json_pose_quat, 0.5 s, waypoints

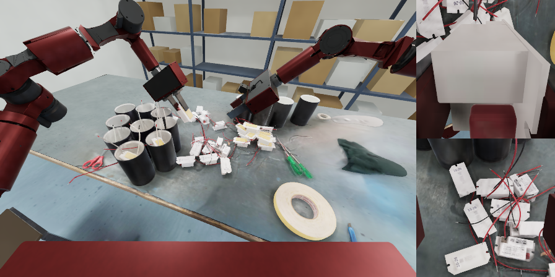R 528 -89 295, 19 67 -72, 96 -27 0, 61. L 588 102 262, -18 -51 -84, -31 -78 54, 27. Base. Head 0 42. Camera 92 1 548, 74 0 -67, 0 -100 1
{"right": {"position": [0.528, -0.089, 0.295], "rotation": [0.227, -0.738, -0.561, -0.300], "gripper": 0.061}, "left": {"position": [0.588, 0.102, 0.262], "rotation": [0.279, 0.943, -0.178, -0.043], "gripper": 0.027}, "base": [0.000, 0.000, 0.000], "head": [0.000, 0.733]}

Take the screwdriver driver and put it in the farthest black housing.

{"right": {"gripper": 0.062}, "left": {"position": [0.624, 0.193, 0.254], "rotation": [0.085, 0.965, -0.246, -0.022], "gripper": 0.000}, "head": [0.000, 0.731]}
